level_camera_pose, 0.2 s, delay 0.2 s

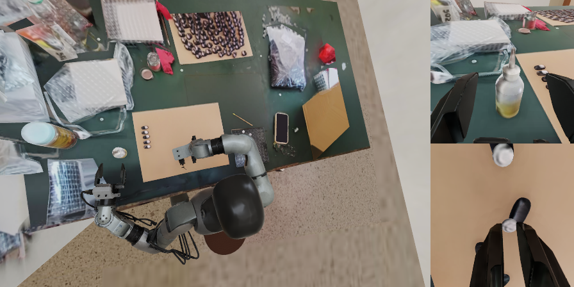R 128 822 53, 1 100 -2, -26 3 96, 11. L -173 728 -15, 3 14 99, 100 -2 -3, 61. Camera 847, 28 95 10, 96 -28 0
R532706263501600498474503596011 L457682246503514599600498497061

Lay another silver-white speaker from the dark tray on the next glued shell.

R531706264501600500473500596006 L457682246503514599600499497062
